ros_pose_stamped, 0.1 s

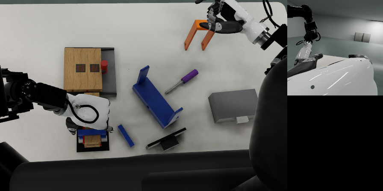R 474 -75 311, -9 98 15, 99 7 12, 57, tips -36 106 225, -28 178 203, -40 120 159, -60 125 150, -80 130 142. L 238 195 91, -27 -3 -96, 2 -100 2, 89, tips 34 88 226, 23 195 200, 41 123 159, 61 128 151, 82 134 144. Camera 5 181 879, 39 -16 -91, -6 -99 14
right_pose: {position: {x: 0.4743, y: -0.0752, z: 0.3113}, orientation: {x: -0.411, y: -0.506, z: -0.545, w: 0.527}}
right_gripper: {position: 0.0566}
right_thumb: {thumb_x: -0.0356, thumb_y: 0.1064, thumb_z: 0.2248}
right_index: {index_x: -0.0279, index_y: 0.1779, index_z: 0.2032}
right_middle: {middle_x: -0.0396, middle_y: 0.1200, middle_z: 0.1587}
right_ring: {ring_x: -0.0601, ring_y: 0.1251, ring_z: 0.1501}
right_little: {little_x: -0.0803, little_y: 0.1300, little_z: 0.1422}
left_pose: {position: {x: 0.2384, y: 0.1954, z: 0.0910}, orientation: {x: 0.991, y: 0.009, z: -0.134, w: 0.012}}
left_gripper: {position: 0.0885}
left_thumb: {thumb_x: 0.0343, thumb_y: 0.0878, thumb_z: 0.2265}
left_index: {index_x: 0.0231, index_y: 0.1951, index_z: 0.2002}
left_middle: {middle_x: 0.0409, middle_y: 0.1226, middle_z: 0.1590}
left_ring: {ring_x: 0.0613, ring_y: 0.1277, ring_z: 0.1508}
left_little: {little_x: 0.0816, little_y: 0.1344, little_z: 0.1444}

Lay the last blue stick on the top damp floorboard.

right_pose: {position: {x: 0.4743, y: -0.0752, z: 0.3114}, orientation: {x: -0.411, y: -0.506, z: -0.545, w: 0.527}}
right_gripper: {position: 0.0614}
right_thumb: {thumb_x: -0.0356, thumb_y: 0.1069, thumb_z: 0.2247}
right_index: {index_x: -0.0281, index_y: 0.1771, index_z: 0.2034}
right_middle: {middle_x: -0.0395, middle_y: 0.1200, middle_z: 0.1586}
right_little: {little_x: -0.0802, little_y: 0.1299, little_z: 0.1421}
left_pose: {position: {x: 0.2380, y: 0.1953, z: 0.0944}, orientation: {x: 0.991, y: 0.007, z: -0.135, w: 0.012}}
left_gripper: {position: 0.0929}
